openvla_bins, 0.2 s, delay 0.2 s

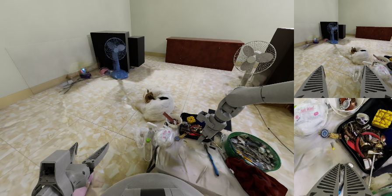R 346 278 775, -11 72 68, 81 -33 48, 12. L -226 195 487, 2 -23 97, 100 0 -2, 119. Base. Camera 711, 0 -84 -55

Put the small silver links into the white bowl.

127 128 128 128 128 129 19 128 128 128 128 128 128 252 128 128 128
